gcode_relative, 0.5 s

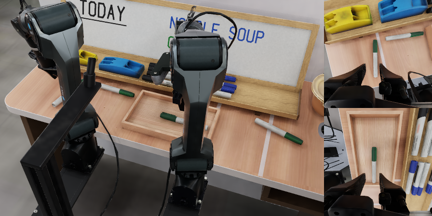R 205 -68 92, -2 -1 -100, 100 0 -2, 37. L 187 330 84, 27 -5 -96, -18 -98 0, 36. Camera -516 -281 765, 68 27 -68, 36 -93 0

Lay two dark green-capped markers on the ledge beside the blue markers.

T1 G91 G1 X-3.2 Y-0.4 Z-48.2 A0.0 B0.0 C0.0 S37.7
T2 G91 G1 X6.2 Y-6.4 Z-47.8 A-0.3 B0.4 C0.5 S37.7
